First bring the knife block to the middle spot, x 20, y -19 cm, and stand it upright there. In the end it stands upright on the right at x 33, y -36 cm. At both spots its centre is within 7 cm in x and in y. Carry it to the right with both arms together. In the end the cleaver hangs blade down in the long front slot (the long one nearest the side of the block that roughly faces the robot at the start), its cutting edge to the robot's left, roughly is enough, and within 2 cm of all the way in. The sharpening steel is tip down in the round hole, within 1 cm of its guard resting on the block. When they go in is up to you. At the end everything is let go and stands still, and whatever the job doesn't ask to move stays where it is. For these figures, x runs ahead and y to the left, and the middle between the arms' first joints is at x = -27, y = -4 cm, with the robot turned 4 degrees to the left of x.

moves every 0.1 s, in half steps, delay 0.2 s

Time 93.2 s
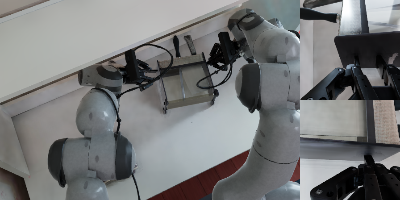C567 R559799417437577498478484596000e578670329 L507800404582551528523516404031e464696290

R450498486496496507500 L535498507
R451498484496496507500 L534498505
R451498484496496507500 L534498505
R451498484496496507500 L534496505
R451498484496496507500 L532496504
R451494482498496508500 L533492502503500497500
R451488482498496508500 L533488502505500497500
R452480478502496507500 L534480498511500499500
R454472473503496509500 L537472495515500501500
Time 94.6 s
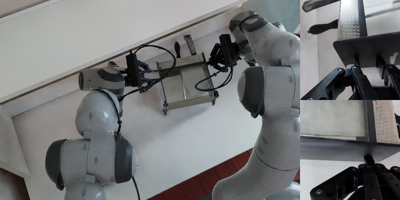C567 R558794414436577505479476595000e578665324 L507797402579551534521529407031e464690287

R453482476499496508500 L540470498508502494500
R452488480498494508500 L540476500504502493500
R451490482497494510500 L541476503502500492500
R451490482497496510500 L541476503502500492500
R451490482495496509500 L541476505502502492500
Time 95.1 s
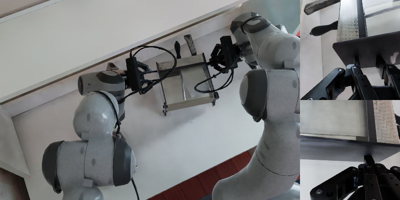C567 R558792413436576508479473594000e578663321 L506795400578550537521535409031e464686285

R453490483496494507500 L541476503502502492500
R453488483496494507500 L541476505502502492500
R453488483496496507500 L543476503502502492500
R451490482495496509500 L543476503502502492500
R451490482495496509500 L543476503501502492500
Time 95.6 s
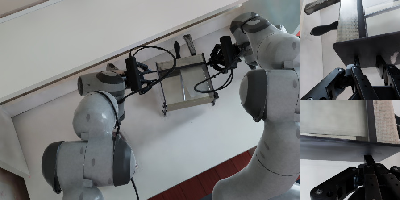C567 R557792413436576508479473594000e578662321 L506795400578550537521536409031e464686285

R451490482495494509500 L543476503501502492500
R453490483496494507500 L543476503502502492500
R453490483496494507500 L543476503502502492500
R453490483495494509500 L543476503502502492500
R453490483495496509500 L543476503501502492500
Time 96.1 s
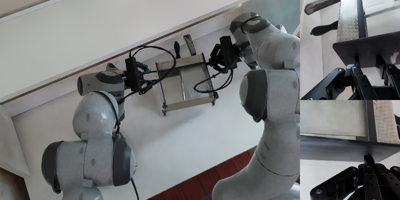C567 R557792412436576508479473594000e578662321 L506795400578550538521536409031e464686285

R453490483495496509500 L543476503501502492500
R453490483496496507500 L543476503502502492500
R453492483496494507500 L543476503502502492500
R454490481495494509500 L546472502501504496500
R454488479494494511500 L546468500501506498500
R454488479496496513500 L547466498500508500500
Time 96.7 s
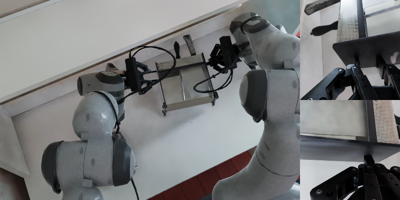C567 R557792412436576508479473594000e578662321 L506795400578550537521536409031e464686285

R452486480496496513500 L546470496501508498500
R450486480496494513500 L544474495499508497500
R449484481496494513500 L544474493498508499500
R451478484498494512500 L546472494503506499500
R452474486503496511500 L547470492508504496500
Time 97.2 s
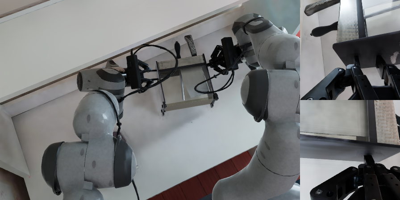C567 R557792411433574507480473594000e579662320 L505792400577554535516536408031e465684284

R451466484506496513500 L545470490512504495500
R451464482511496512500 L545468490514504496500
R452462485511494512500 L547464490514504496500
R451464484511494512500 L547464490516504497500
R451464484511496512500 L545462490516504497500
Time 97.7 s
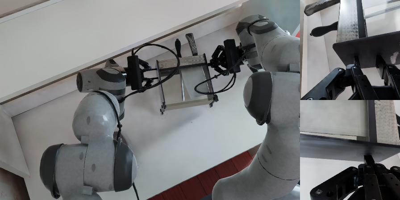C567 R557788410431572513481465592000e579660317 L505787399576553538515543411031e465680281

R453462483513496513500 L546464488516504497500
R453462483513494513500 L546466488514504496500
R451464482511494512500 L545466490514504496500
R451470484509494511500 L545470490513504498500
R451470484507494511500 L545472491511504497500
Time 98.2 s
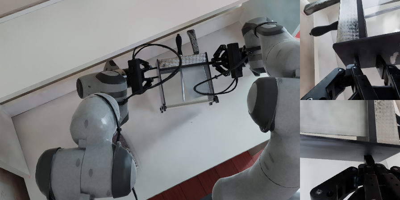C567 R557782409429567522482454587000e580656312 L506782398574550545514554417031e465675278

R452478486503494509500 L547478492506506496500
R450482486499494508500 L546484494502506494500
R449486488498494508500 L546486494502506494500
R449486488497494510500 L546486494502506494500
R449484488497494510500 L546486494502506494500
